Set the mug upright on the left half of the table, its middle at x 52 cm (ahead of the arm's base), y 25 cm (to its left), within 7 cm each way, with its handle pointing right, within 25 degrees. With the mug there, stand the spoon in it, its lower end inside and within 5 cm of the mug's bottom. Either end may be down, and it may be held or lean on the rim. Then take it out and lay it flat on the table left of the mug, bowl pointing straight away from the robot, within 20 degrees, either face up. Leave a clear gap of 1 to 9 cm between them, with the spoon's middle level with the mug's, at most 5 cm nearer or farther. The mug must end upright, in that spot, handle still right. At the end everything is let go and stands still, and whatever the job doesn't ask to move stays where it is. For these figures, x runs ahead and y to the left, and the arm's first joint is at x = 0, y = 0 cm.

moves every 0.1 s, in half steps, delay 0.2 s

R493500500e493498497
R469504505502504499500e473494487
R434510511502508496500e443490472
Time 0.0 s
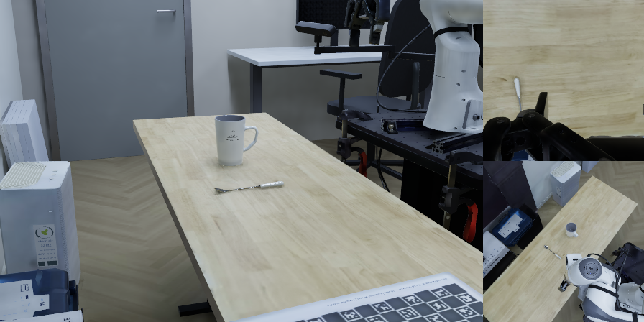C517 R567534564494598483527485405088e662428640

R398518519504512495500e412488460
R372528531504516495500e390492456
R356540549506518495500e376502458
R346556571509520496500e364514462
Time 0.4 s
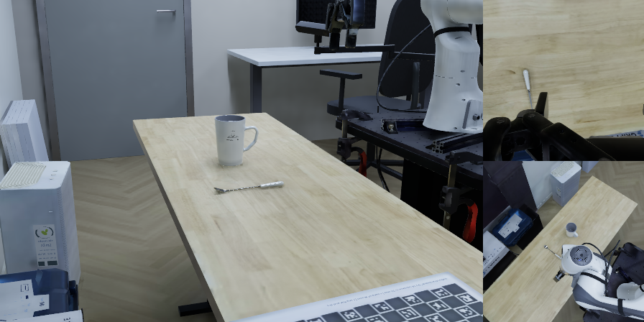C517 R553536567495599485520486403088e650427635

R340572590511520495500e356528468
R346584608514522495500e358540477
R358592621514520495500e363552488
R377594627514518495500e376558503
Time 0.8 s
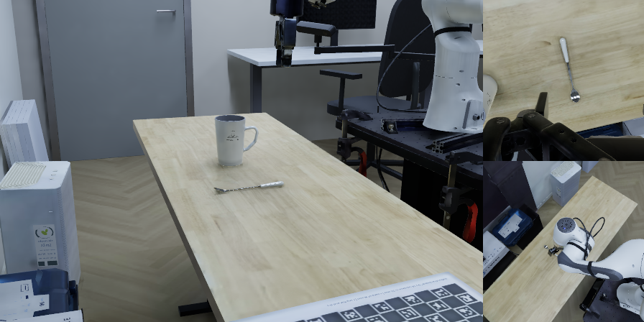C517 R522549584497600492505492400088e624431628

R403590622514516495500e396560506
R425578608512514496500e417554508
R447560585509510499500e441542508
R471534548507504500500e467526506
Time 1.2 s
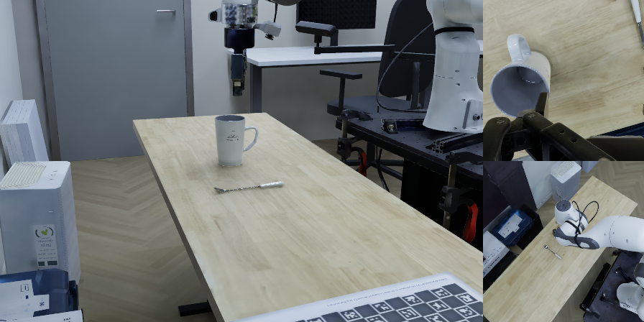C517 R499569610501600502491502400088e600441627

R491510514e490508503
hold
hold
R501500504
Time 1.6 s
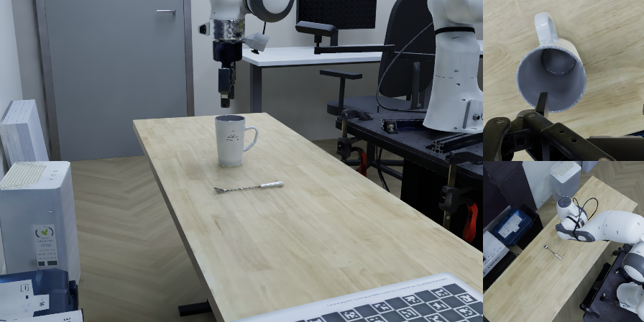C517 R493576619501600506488506401088e593447628

hold
hold
hold
hold
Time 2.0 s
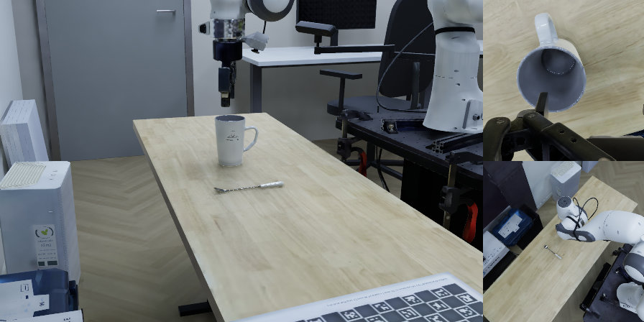C517 R493575619501600506488506401088e593447629

R502524506500500500460
R504544512500500500460
R501540512498500501460
R497532507498500501467
R498522501500500500477
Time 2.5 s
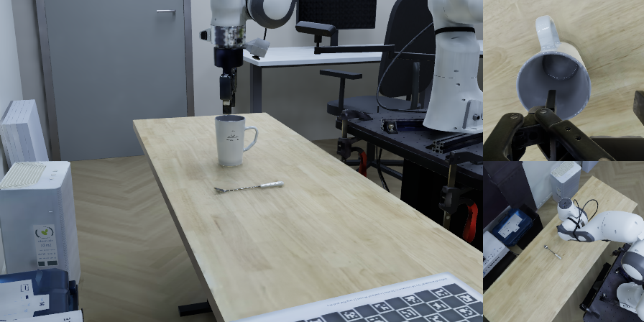C517 R494580620502600506488506401074e591448629

R500532500500500500487
R496524501
R497514502
R497510502
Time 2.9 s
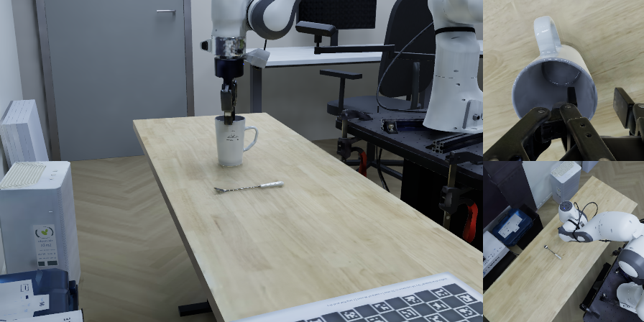C517 R494587621501600506488506401040e588451629

R498516501
R497518500
R496514501
R496514501
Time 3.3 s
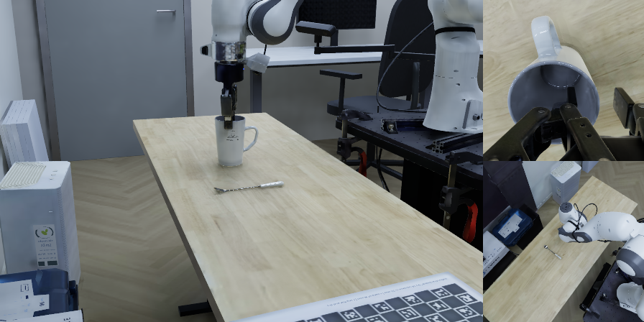C517 R494590621501600506488506401040e587452629

R497512502
R498506501
hold
hold
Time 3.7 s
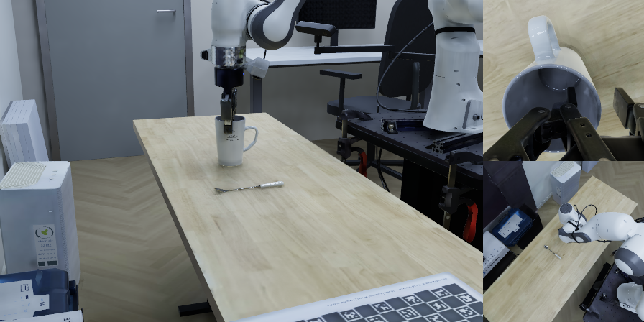C517 R494592621501600506488506401040e586454628

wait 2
R498500501500500500460
R498500501500500500460
R498500501500500500464
R500500500500500500475
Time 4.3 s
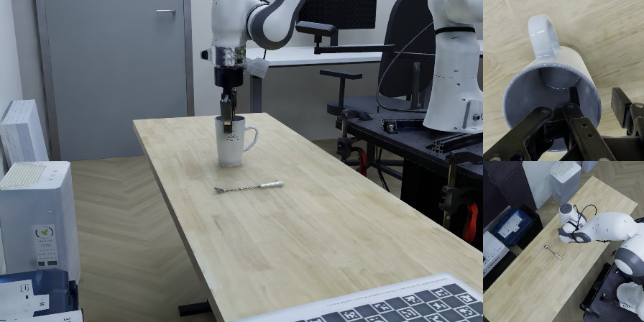C517 R494592621501600506488506401036e586454628

R500500500500500500485
R500500497499500498487
R500492497499500498488
R500482497500500500488
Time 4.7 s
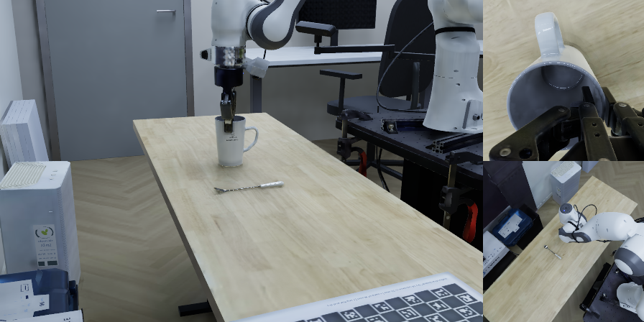C517 R494592621501600506488506401013e586454628

R499462498
R502448499
R503452500
R503468500
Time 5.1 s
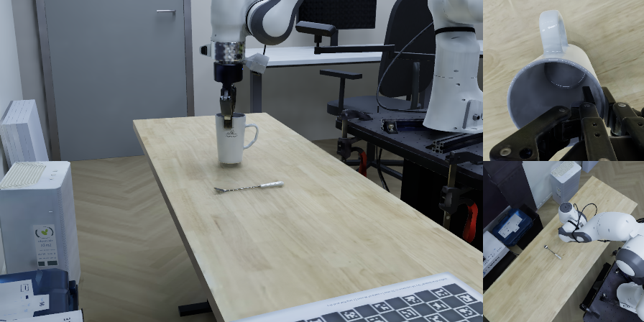C517 R494588621501600506488506401012e587452628

R502490499
hold
hold
hold
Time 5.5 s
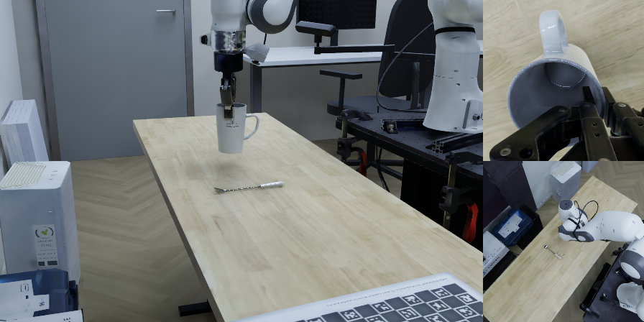C517 R494583621501600506487506401012e590449629

hold
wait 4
R503500490499494498490e500500500
R512502459499478498490e503498493
R527504414499460498490e508494484
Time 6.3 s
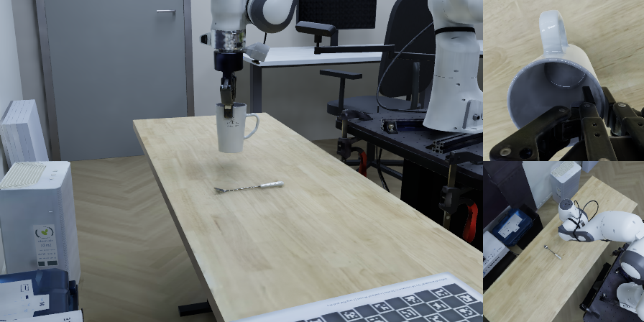C517 R494582621501600506488506401012e590449629

R543506375499440498490e514490475
R562506350497426500490e518488467
R575506338497416500490e523488466
R594502329498406501490e526486464
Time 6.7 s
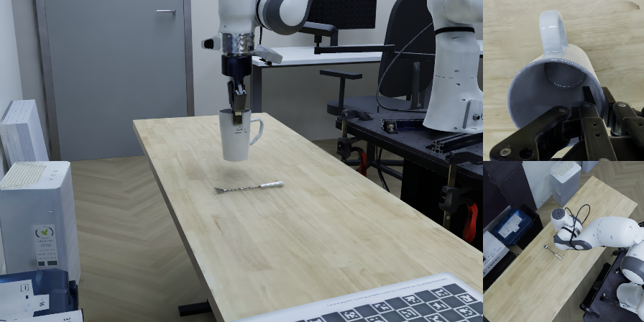C517 R501583601501600505525504403012e592448625

R610500327498402501490e529486465
R621498337498402501490e531486468
R629496353500404503490e531486471
R626496370500408503490e530488473
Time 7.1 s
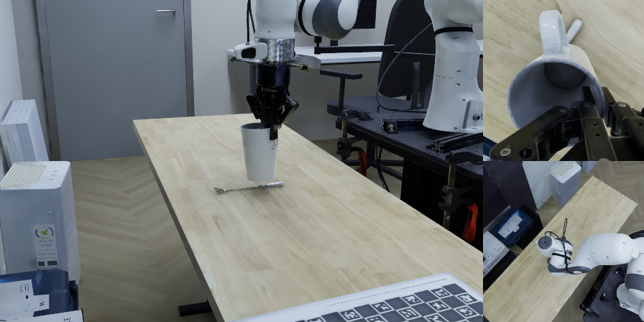C517 R522583564499600503582503443012e598445617

R619494392498418504490e528488477
R601494418497434502490e524490483
R576496445498452504490e517492490
R543498471500472503490e510496493
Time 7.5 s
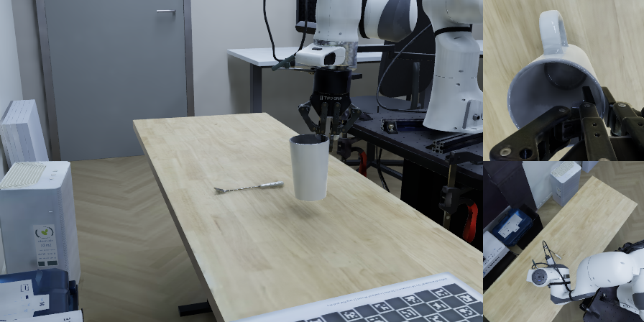C517 R546583540496600501600504499012e603443612

R513500488500490500490e502500499
R496500498
R494500499
R498500497
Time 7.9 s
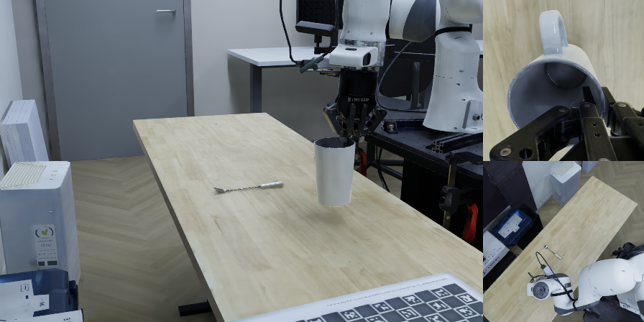C517 R557582532495600500597505522012e606442610

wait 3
R499516498
R499530498
R499536498
R496518498
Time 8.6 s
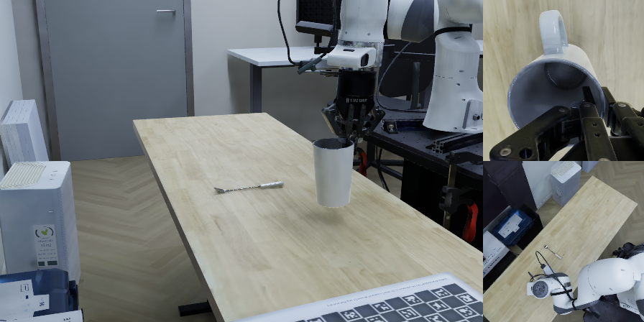C517 R557584532496600500597504522012e605442610

R496510498
R499510498
R500518500
R499518498
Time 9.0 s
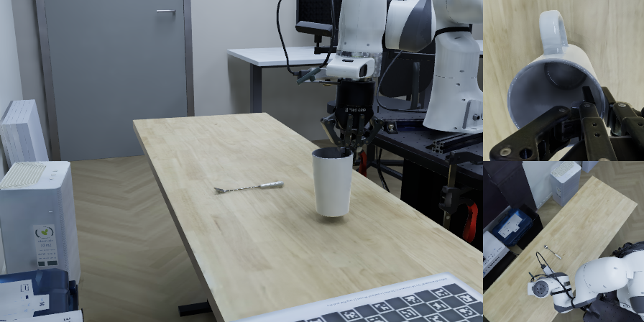C517 R557588532496600499597504522012e603445608

R497514500
R497514500
R499510498
R497506500
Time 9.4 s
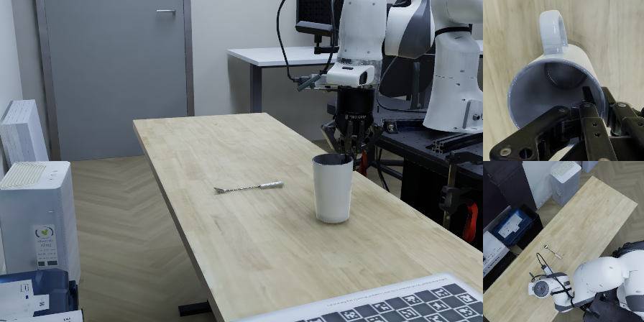C517 R557591532496600499597504522012e601446607

R498506501
R498506501
R498506501
R500504500
R501504502
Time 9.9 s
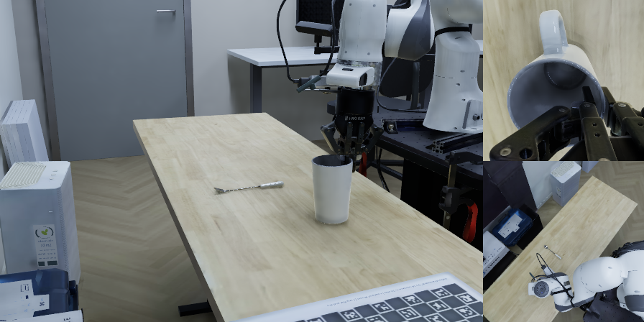C517 R556591532495600499597505522012e601447607

R501504502
R501504502
R501504502
R501504502
R501504502
R501504502
R501504502
R501504502500500500520
R501504502500500500520
R501502502500500500519
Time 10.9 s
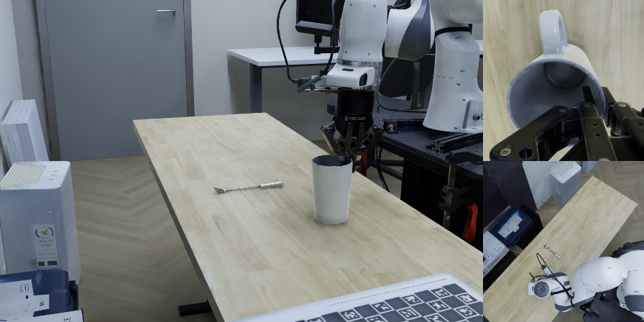C517 R556592532495600499597505522013e601447607

R499496498498500501509
R502480499
R502468499
R502440503
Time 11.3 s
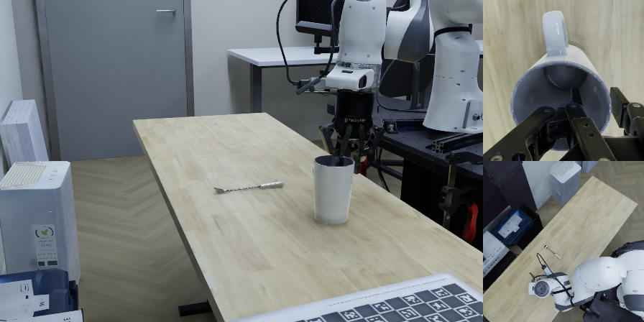C517 R556592532495600499597505522032e601447607

R502424506502502499500
R492432520498512497500
R485454530495522496500
R474484546490530497500
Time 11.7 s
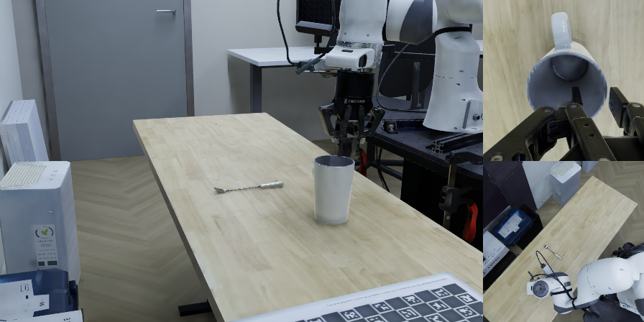C517 R555581533494600499598506520032e606442611

R469494549489534498500
R469500549487536499500
R468502548487536499500
R470512544488536501500
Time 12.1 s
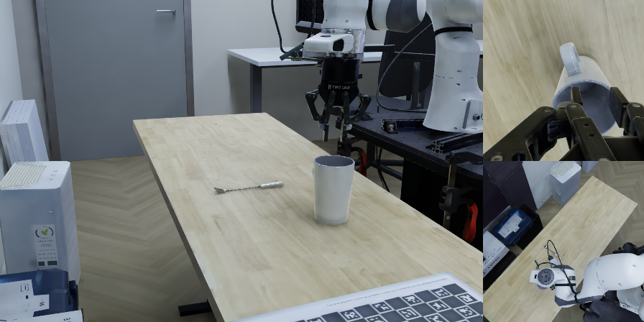C517 R549578541496600493600504496032e608439616

R473520541488536501500
R474526539490536503500
R474530539490538503500
R472530537491538504500
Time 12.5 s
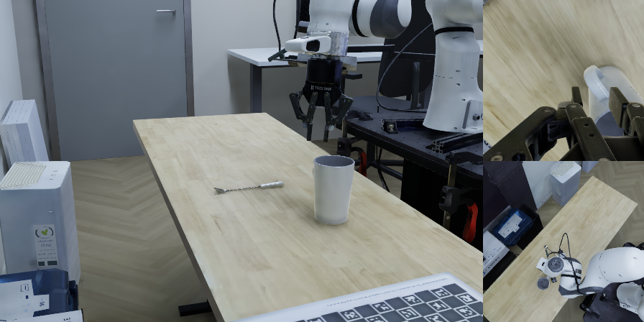C517 R543580550493599488596503472032e607438619

R474530536489536505500
R472530537489536505500
R472530540490536507500
R471530538490536507500
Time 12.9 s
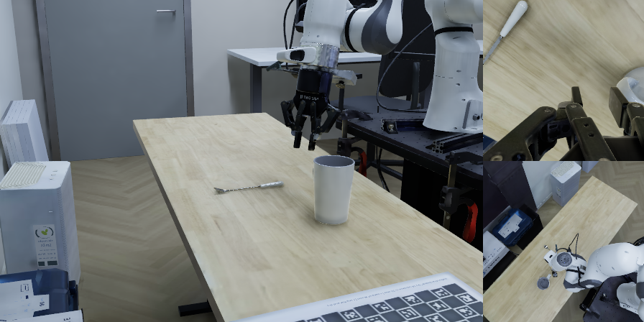C517 R536588559485597482582502443032e603441618

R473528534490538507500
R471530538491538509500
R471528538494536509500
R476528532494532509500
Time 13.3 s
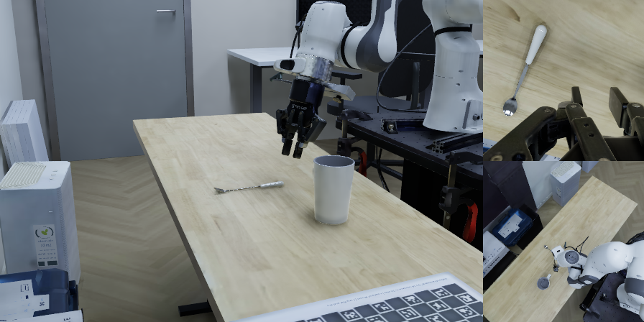C517 R529594568476595481564501423032e598445615

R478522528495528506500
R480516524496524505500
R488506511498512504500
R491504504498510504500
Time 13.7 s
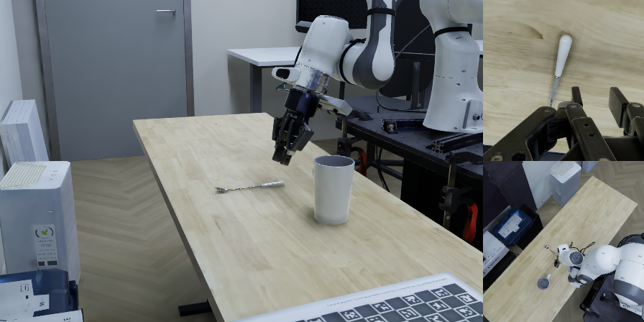C517 R524600575467593484544500410032e595450609

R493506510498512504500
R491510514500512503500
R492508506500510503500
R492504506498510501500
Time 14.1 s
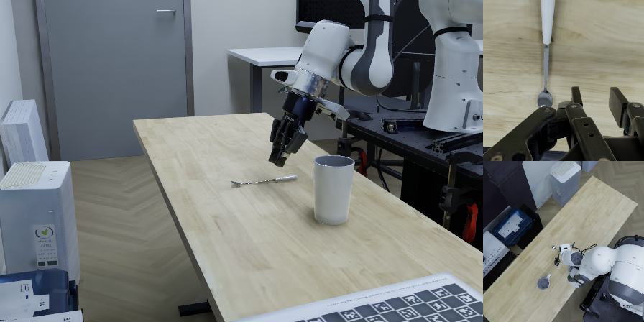C517 R522602577464592486538500407032e594452607

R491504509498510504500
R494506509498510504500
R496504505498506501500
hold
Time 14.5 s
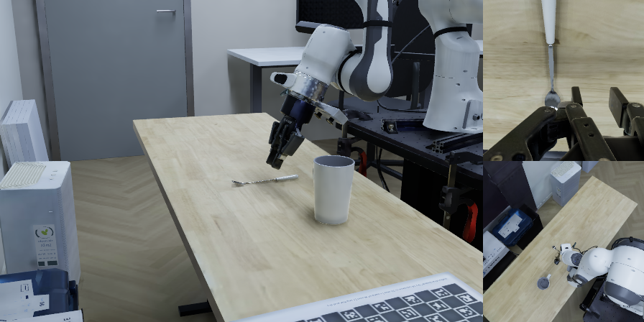C517 R520604580461591488530500405032e593455605

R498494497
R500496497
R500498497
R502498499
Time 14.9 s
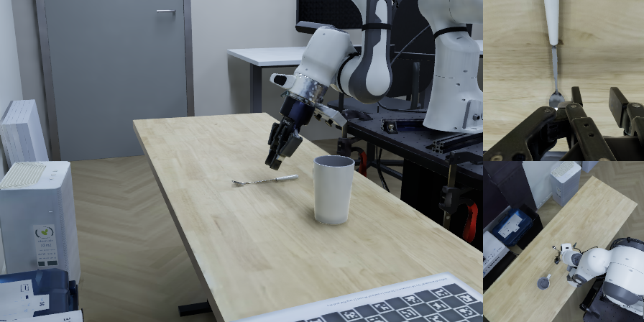C517 R520604580460591488528500404032e592456604

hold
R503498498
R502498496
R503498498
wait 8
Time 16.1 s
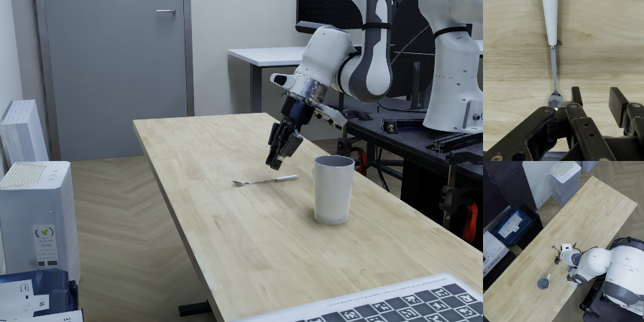C517 R520604580460591488528500404032e592455605

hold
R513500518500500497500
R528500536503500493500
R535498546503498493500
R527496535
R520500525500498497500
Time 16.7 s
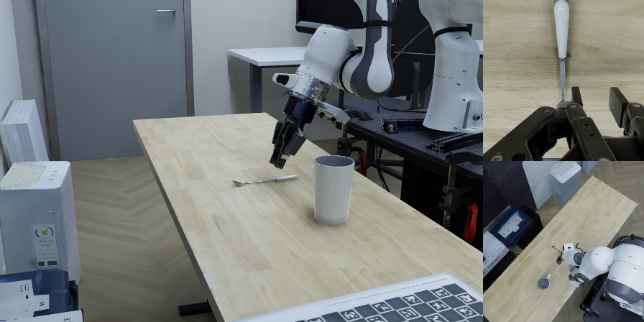C517 R523604583462592489528500404032e592454607

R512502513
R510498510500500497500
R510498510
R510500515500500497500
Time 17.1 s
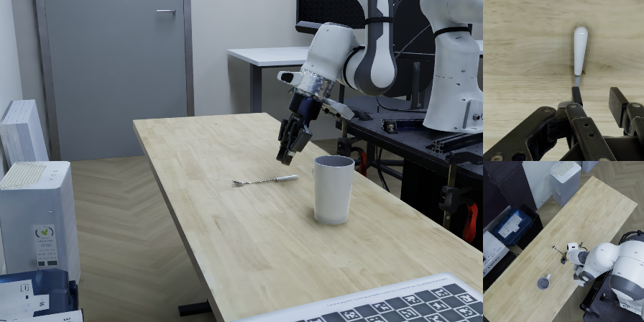C517 R528604590465593489529500404032e593452611

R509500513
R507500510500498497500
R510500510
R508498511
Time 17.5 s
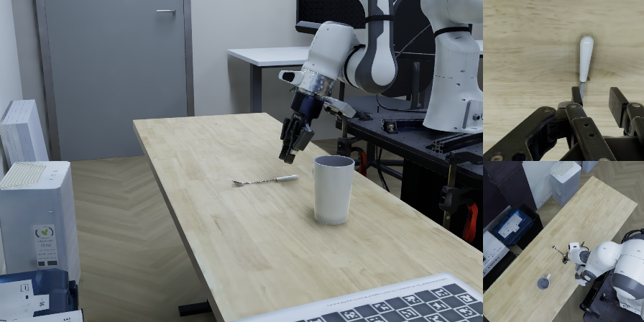C517 R530604592467594490529500404032e593451613

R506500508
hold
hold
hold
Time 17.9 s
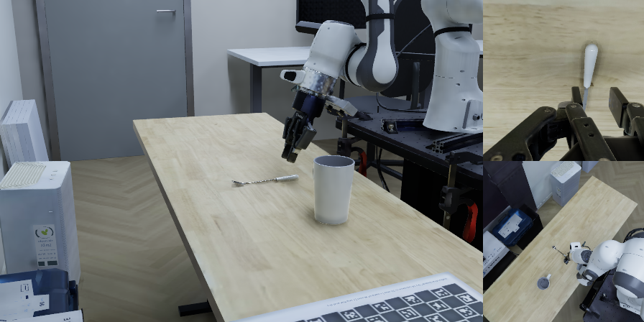C517 R531604594468594490530500405032e593450614

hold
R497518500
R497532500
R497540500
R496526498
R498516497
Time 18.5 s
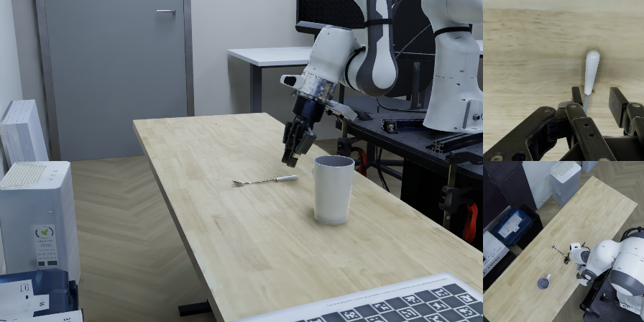C517 R531607594468594490530500405032e591452613

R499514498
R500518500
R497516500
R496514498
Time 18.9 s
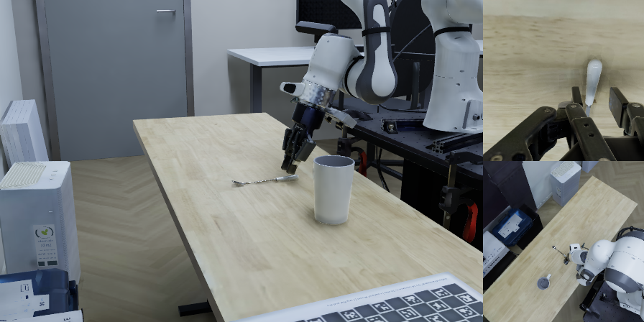C517 R531612594468594490530500405032e588457612

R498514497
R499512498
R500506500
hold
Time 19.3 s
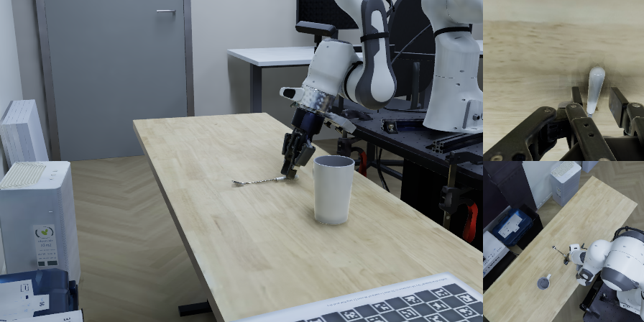C517 R531615594468594490530500405032e586459611

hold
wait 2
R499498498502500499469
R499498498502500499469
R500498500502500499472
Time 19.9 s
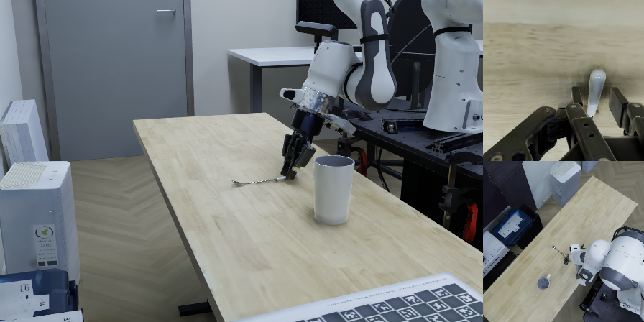C517 R531615594467594490530500405030e585460611

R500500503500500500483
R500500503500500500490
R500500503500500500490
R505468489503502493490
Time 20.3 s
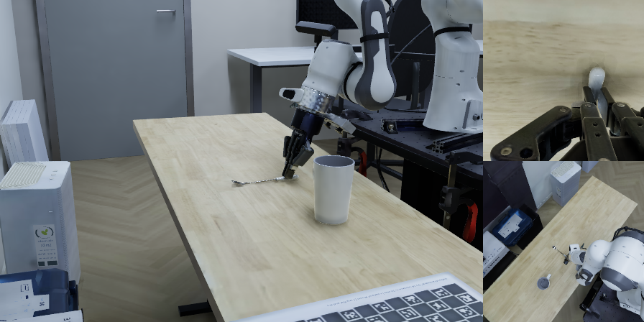C517 R531615594468594490530500405011e586459611

R509436479503504488490
R519404454507508475490
R526404444511510467490
R527410434512510462490
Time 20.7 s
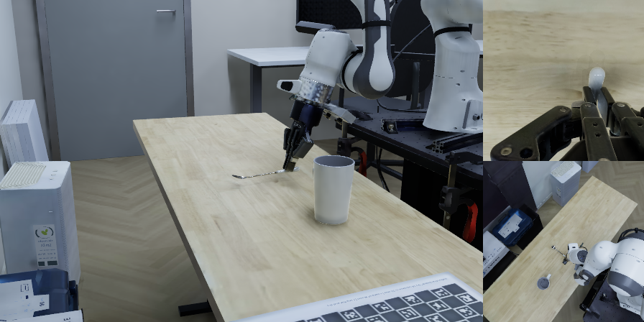C517 R532607591473596491528499404011e593452612

R521410433510510463490
R521410440509510461490
R521408440509510461490
R524406431508510463490
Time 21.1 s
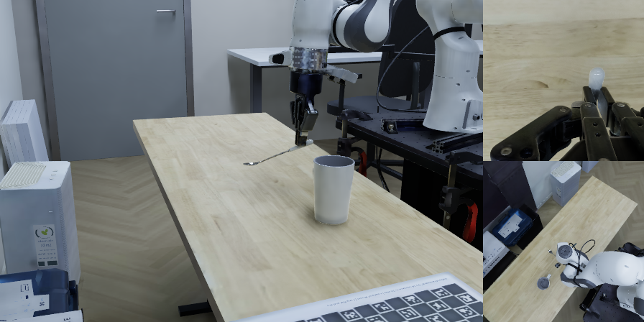C517 R537590578495600498522499402011e610439611

R526406430506510461490
R527408431505510459490
R523408429505510459490
R520412429504510460490
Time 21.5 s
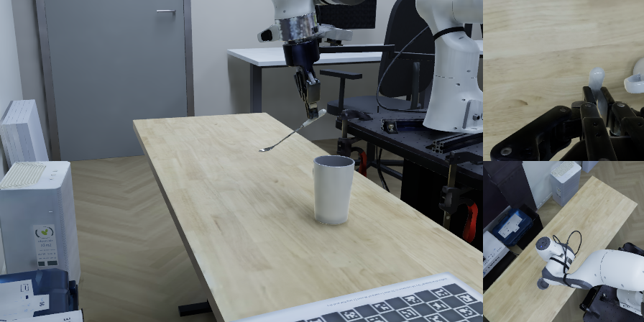C517 R543568564526597504514500401011e613438611

R523414429504510460490
R523434432502510462490
R521454436500510463490
R513480456500506476490
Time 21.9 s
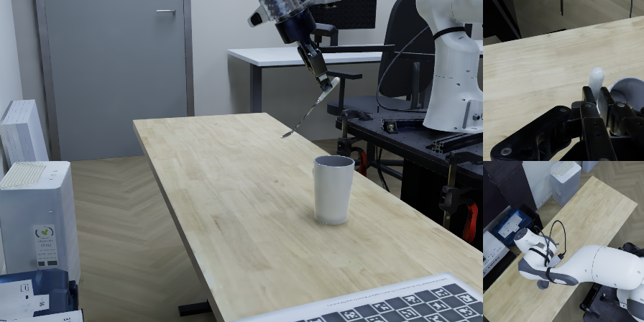C517 R548550551552586503506500400011e607443607

R511486460499506478490
R517486458500506476490
R517488456500506473490
R503498473500504486490
